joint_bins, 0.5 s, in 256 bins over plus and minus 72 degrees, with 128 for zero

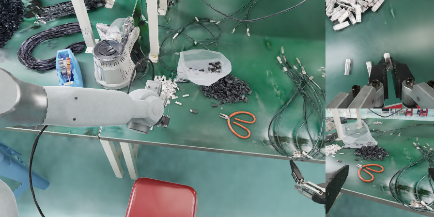R joints -99 63 73 134 42 -30 -26, 422 -323 192, 94 27 -21, 28 -96 0, 100. L joints -56 -68 109 -97 -158 15 -35, 571 92 27, 37 -6 -93, -16 -99 0, 6. Camera 109 21 835, 54 7 -84, 12 -99 0

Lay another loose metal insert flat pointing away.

128 128 128 128 128 128 128 255 141 133 113 128 126 119 107 0
